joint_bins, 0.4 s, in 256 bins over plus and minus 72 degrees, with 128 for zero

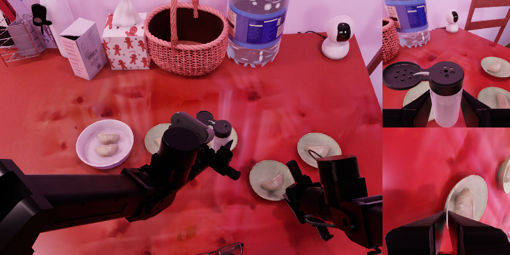R joints 12 96 39 3 -13 73, 350 -180 23, 50 35 -79, 65 45 61, 5. L joints -40 115 63 30 -4 -2, 434 -37 109, 76 -53 -37, -57 -82 0, 37. Camera 8 -18 708, 60 6 -79, 6 -100 -3

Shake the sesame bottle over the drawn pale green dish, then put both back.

128 128 128 128 128 128 0 160 120 117 129 161 140 0
